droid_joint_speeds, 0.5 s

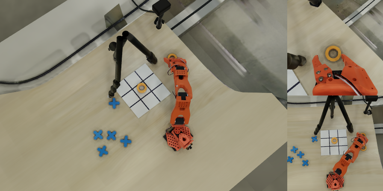R joints 40 27 0 24 92, 254 -202 32, 49 -40 -78, -64 -77 -1, 51. Camera -36 199 1166, 21 -16 -96, -62 -78 0

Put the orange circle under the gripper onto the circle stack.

[0.01, 0.18, -0.19, 0.03, -0.01, 0.55]
